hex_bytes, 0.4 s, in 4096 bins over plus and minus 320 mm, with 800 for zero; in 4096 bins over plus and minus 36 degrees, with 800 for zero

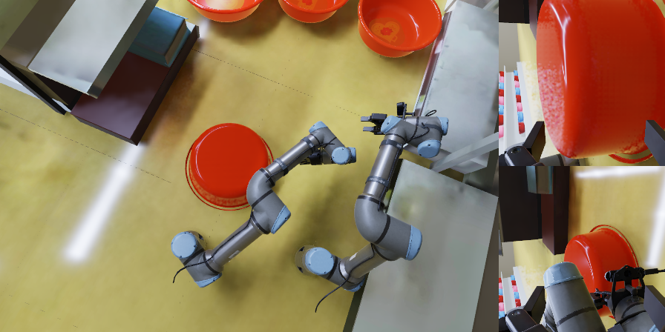R 549 1265 555, -86 47 22, 45 88 -12, 87. L 254 1492 460, -92 39 5, 39 92 -1, 87. Camera 1676, 4 96 27, 100 -4 0

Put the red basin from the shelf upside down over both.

8008008008008008000007FA81680E800800800007
